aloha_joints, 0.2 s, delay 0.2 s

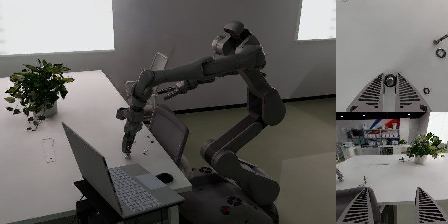R joints -127 4 8 -164 5 -16 5, 349 -266 183, 95 -3 -32, -3 -100 -1, 119. L joints -38 21 104 -48 -62 55 -37, 680 129 52, 19 -22 -96, -74 -67 0, 31. Camera 1030 1682 829, -33 -88 -34, -94 35 0
[-0.670, 0.362, 1.813, -0.839, -1.089, 0.954, -0.654, 0.26, -2.214, 0.071, 0.134, -2.870, 0.095, -0.284, 0.081, 0.99]

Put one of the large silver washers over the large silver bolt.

[-0.639, 0.342, 1.816, -0.800, -1.082, 0.926, -0.650, 0.24, -2.214, 0.071, 0.134, -2.870, 0.095, -0.284, 0.081, 0.99]
